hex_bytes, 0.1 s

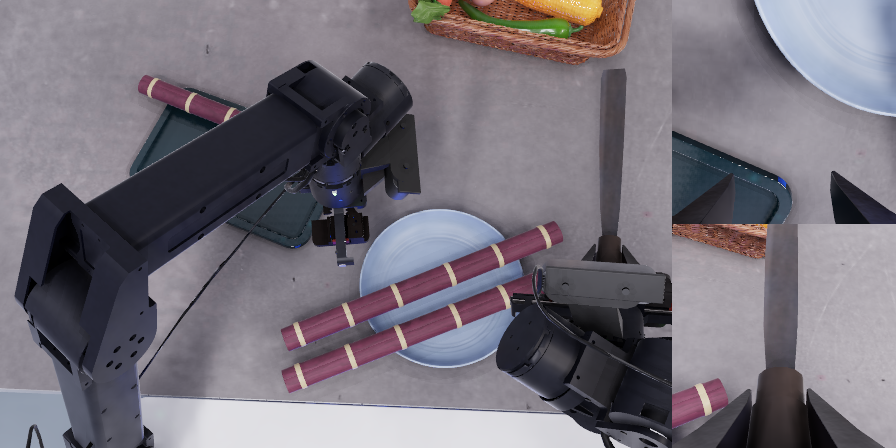R 221 678 221, 26 49 83, 96 -23 -16, 26. L -50 765 310, 0 100 1, 6 1 -100, 44. Camera 852, -7 93 36, 100 7 0

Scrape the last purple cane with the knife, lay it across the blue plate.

7FE7997BF8178057E9FFF7827728087FB7FF8747F9
